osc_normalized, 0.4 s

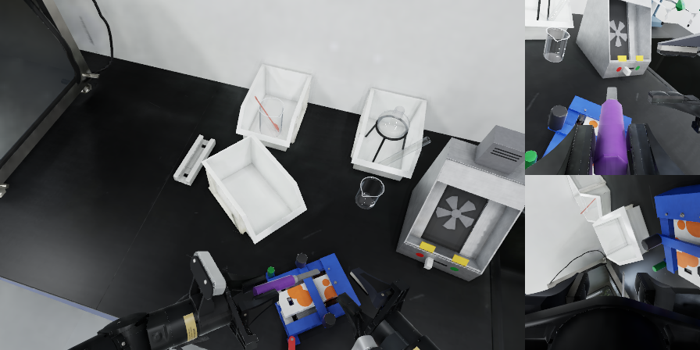R 367 -110 181, 62 73 -30, -46 3 -89, 48. L 319 31 189, 65 -71 -27, -62 -70 35, 17. Camera 171 -8 790, 51 16 -84, 30 -95 1

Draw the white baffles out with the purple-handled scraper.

[0.024, -0.148, -0.085, -0.213, 0.049, -0.372, 0.03, 0.001, 0.031, 0.032, 0.417, -0.018, 0.054, 1.00]
